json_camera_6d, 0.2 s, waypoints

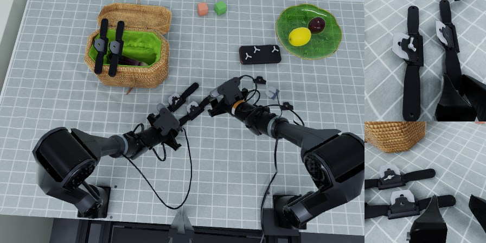R 119 -91 892, -40 -41 82, 84 -51 15, 52. L -22 17 900, 53 -22 82, 66 72 -23, 24. Camera 878, 0 -30 -95
{"right": {"position": [0.119, -0.091, 0.892], "rotation": [-0.359, -0.755, -0.549, 0.844, -0.513, 0.154], "gripper": 0.052}, "left": {"position": [-0.022, 0.017, 0.900], "rotation": [0.543, -0.658, -0.522, 0.655, 0.720, -0.227], "gripper": 0.024}}

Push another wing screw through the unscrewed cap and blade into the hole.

{"right": {"position": [0.145, -0.120, 0.901], "rotation": [-0.304, -0.757, -0.579, 0.877, -0.459, 0.139], "gripper": 0.052}, "left": {"position": [-0.021, 0.017, 0.900], "rotation": [0.544, -0.656, -0.524, 0.654, 0.722, -0.225], "gripper": 0.000}}
